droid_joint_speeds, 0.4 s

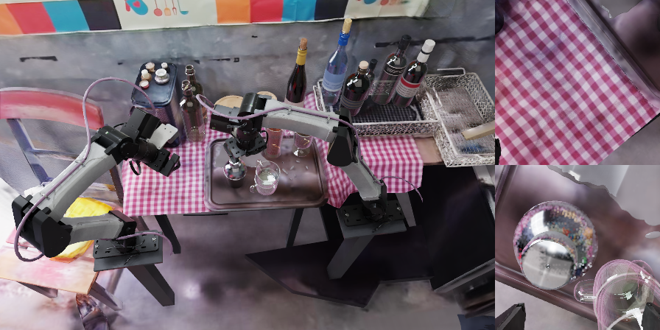R joints 69 126 130 -88 8 47, 177 5 183, 16 6 -98, 37 -93 1, 62. L joints -40 57 58 -61 1 2, 182 243 205, 36 -33 -87, -67 -74 0, 89. Camera -446 76 1081, 54 -7 -84, -13 -99 0

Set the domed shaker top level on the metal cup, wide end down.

[0.01, -0.23, -0.28, 0.04, 0.00, 0.01, 0.31, 0.00, 0.00, 0.00, 0.00, 0.00, 0.00, 0.00]
